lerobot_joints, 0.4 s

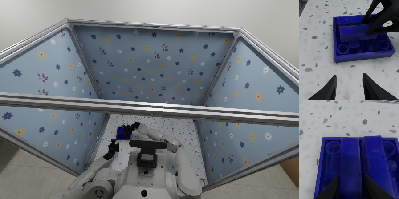R joints -52 -6 82 62 -27 -19 41, 541 295 74, -10 74 -67, 99 13 1, 35. L joints -39 53 -4 -125 53 12 -31, 397 343 108, 83 1 -55, 1 -100 0, 36. Camera -77 -6 1347, 67 3 -74, 7 -100 2
{"right_j1.pos": -51.9, "right_j2.pos": -5.8, "right_j3.pos": 81.6, "right_j4.pos": 62.0, "right_j5.pos": -26.6, "right_j6.pos": -19.0, "right_j7.pos": 40.7, "right_grip.pos": 39, "left_j1.pos": -39.5, "left_j2.pos": 52.7, "left_j3.pos": -3.9, "left_j4.pos": -125.2, "left_j5.pos": 53.5, "left_j6.pos": 12.4, "left_j7.pos": -30.8, "left_grip.pos": 41}

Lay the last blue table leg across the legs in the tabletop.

{"right_j1.pos": -53.7, "right_j2.pos": -9.1, "right_j3.pos": 79.9, "right_j4.pos": 68.4, "right_j5.pos": -27.7, "right_j6.pos": -23.4, "right_j7.pos": 41.4, "right_grip.pos": 39, "left_j1.pos": -39.5, "left_j2.pos": 52.7, "left_j3.pos": -3.9, "left_j4.pos": -125.2, "left_j5.pos": 53.5, "left_j6.pos": 12.4, "left_j7.pos": -30.8, "left_grip.pos": 40}
